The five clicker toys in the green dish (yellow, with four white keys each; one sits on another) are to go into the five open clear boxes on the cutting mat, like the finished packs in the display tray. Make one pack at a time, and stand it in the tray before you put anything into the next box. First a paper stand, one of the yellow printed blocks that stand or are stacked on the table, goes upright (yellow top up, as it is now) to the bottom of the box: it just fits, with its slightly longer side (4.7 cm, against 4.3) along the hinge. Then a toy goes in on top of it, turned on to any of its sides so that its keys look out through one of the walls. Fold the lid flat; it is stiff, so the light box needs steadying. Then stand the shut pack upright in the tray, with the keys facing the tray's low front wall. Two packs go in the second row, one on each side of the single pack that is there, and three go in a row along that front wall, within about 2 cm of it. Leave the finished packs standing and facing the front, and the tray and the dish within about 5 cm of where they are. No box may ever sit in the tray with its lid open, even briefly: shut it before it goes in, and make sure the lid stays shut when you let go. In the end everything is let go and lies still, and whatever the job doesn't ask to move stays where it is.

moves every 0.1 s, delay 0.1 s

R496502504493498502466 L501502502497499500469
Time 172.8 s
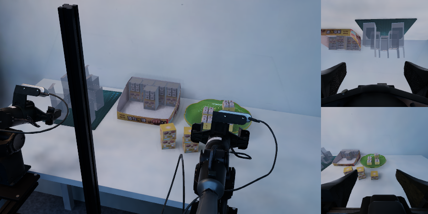C531 R543653480521524595597502477100 L409659515536539585407503538100

R493505507486495504466 L503504505494499500469
R489505511481493505480 L504503507492498500482
R487503513479491505500 L504500508492497498500
R486504515479490505500 L505498511493496496500
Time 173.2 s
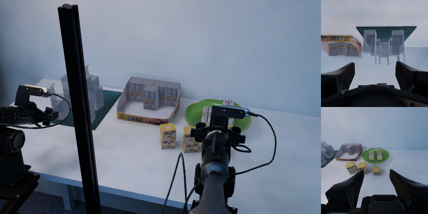C531 R540656482515540590598504482066 L409662515535547581407504537070

R485506516479490504500 L507500513493496495500
R484507517479489504500 L508500515494495494500
R482508518479488503500 L508500515494495494500
R479508521479487502500 L509501516495495494500
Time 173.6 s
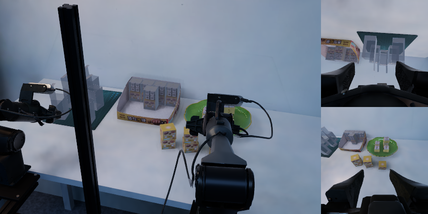C531 R535658486503562579599506492066 L411665518534554577406511534070

R479509522479488501500 L510503516495495494500
R476510524479488499500 L511503517497495493500
R476511525479488498500 L512502517497495492500
R475512527480489497500 L515506522498494493500
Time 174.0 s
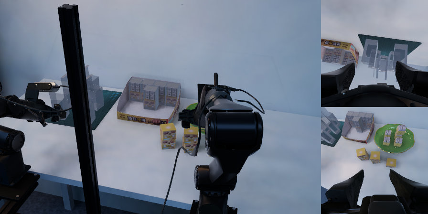C531 R527661493491579560600508504066 L413668522534558574406517530070

R474513527480489496500 L518512526498494493500
R473513528482490495500 L520514529501495497500
R474512527484491494500 L523513529505496499500
R484508518490494495500 L517506522506498501500
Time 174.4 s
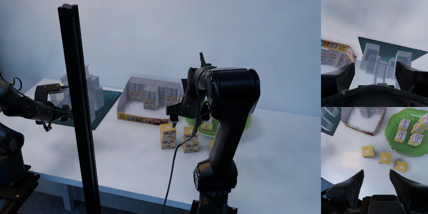C531 R518666502487591539599507515066 L419674528532561572405521524070

R486508516492496495500 L513505520508497503500
R487507515493496495500 L512507518508498505500
R487507517493496495500 L512507517509499506500
R490505513495497496500 L510504515508499504500
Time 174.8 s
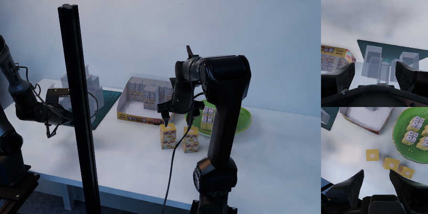C531 R512669508490595529598505519066 L423679533527559576404514524070

R492504511496498497500 L508502512507499504500
R494504509497498497500 L506501510506499504500
R495503508497498497500 L505501508506499503500
R496503508498498497500 L504500508505500503500
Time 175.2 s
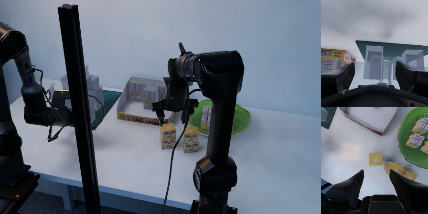C531 R509671511491597525598504522066 L425681536524556579403506525070

R496502507498498497500 L505500507505500503500
R496502507498498497500 L505500507505500503500
R496502507498499497500 L505501507505499503500
R498501506498499498500 L503500506504499501500
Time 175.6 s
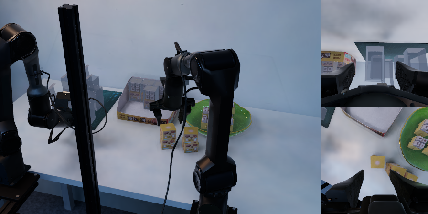C531 R507672513492597522597502523066 L427683538523554581404501526070

R500501504 L502498504503499500500
R501500502 L502497503
L502498503
R501500501 L501498503
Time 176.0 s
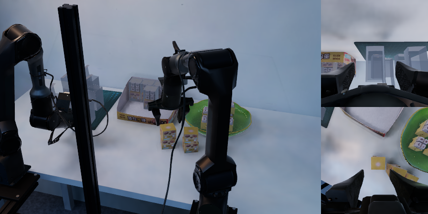C531 R506672514493598521597502523066 L427683538522553582404499527070

R501500502 L501498503
R501500502 L501497503
R501500502 L501497503
R501499501 L501498503
R501499502 L501498503
L501497503
L501497503
L501498503
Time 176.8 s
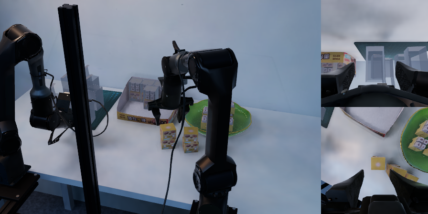C531 R506672514493598521597502523066 L427683538522553582404499527070

L501498503
L501497503
L501497503
L501498503
L501498503
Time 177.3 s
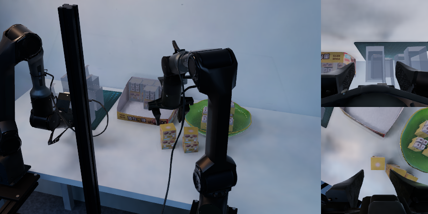C531 R506672515494598521597501523066 L427683538522553582404499527070

L501497503
L501497503
L501498503
L501498503
L501497503
L501497503
L501498503
L501498503
R501511503 L504503514503499499500
R501521506500501499500 L507509526504498498500
R500527508 L510512534505498497500
R500530507 L511513537504499497500
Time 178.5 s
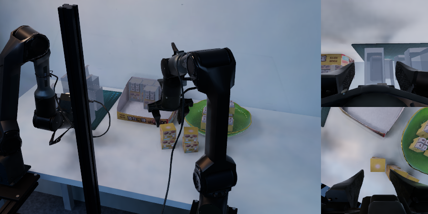C531 R506675516494598520597501524066 L428686542521552583403498526070

R500524504 L509511531503499498500
R500517502 L507508524
R500511501 L504505516
R500508501 L502502511
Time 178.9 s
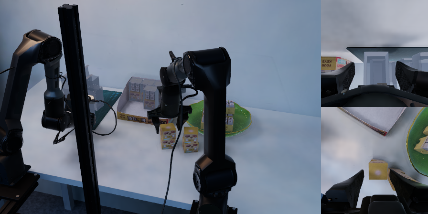C531 R506682517495598520597500524066 L431690551521550584403499525070

R501506500 L501501507
R501504499 L501499505
R501503498501500501493 L500499504502500499493
R501503498501500501493 L500498504502500499493
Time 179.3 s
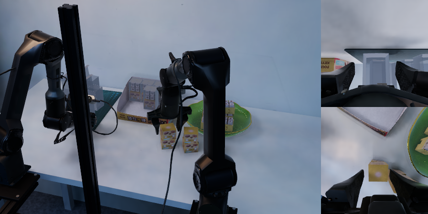C531 R506683518495598520597500524064 L431691552521550584403499525068

R501503499501500500486 L500498504502500499486
R501502499500501500486 L500498503501499499486
R501502499500501501486 L500498503501499499486
R501502499500501501486 L500498503501499499486
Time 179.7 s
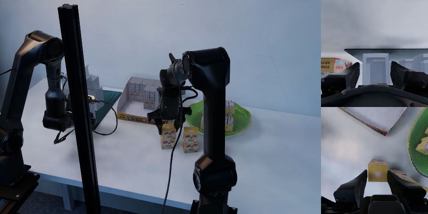C531 R506684518495598521597500524046 L431691553522549584403499526050

R501501499500500500486 L500498503501499499486
R501501499500501501486 L500498503501499499486
R501501499500501501493 L500498503501499499493
R501501499500501501493 L500498503501499499493
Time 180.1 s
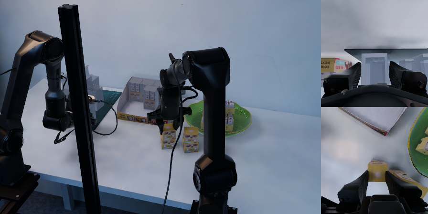C531 R506684518495598521597500524039 L431691553522549584403499526047

R501495499500501501493 L500487502501500499493
R500488498 L501475502
R500483498 L505467498502503502490
R500478499 L509466493502506506490
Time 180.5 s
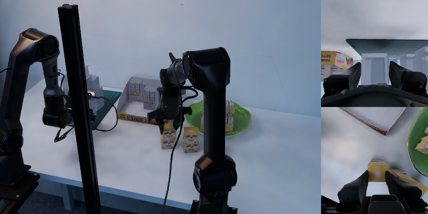C531 R506683517495598520597500524039 L432686553523548585403500526047

R497476498503500502490 L515472487503511510490
R495476496504499502490 L522477482503515512490
R494476495504498502490 L525480480505517513490
R493477494504498503490 L527481479506518513490
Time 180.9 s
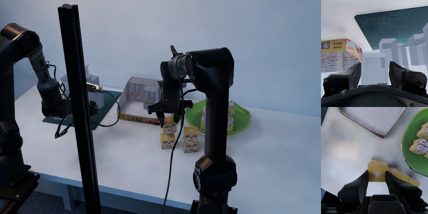C531 R506676517495597523597500524039 L438676550529546584408489538047

R488472490507496504490 L527481479506518512490
R483466487511495506490 L527481479507518512490
R480464483513493507490 L528481480507517511490
R479465482513493508490 L529480481508517511490
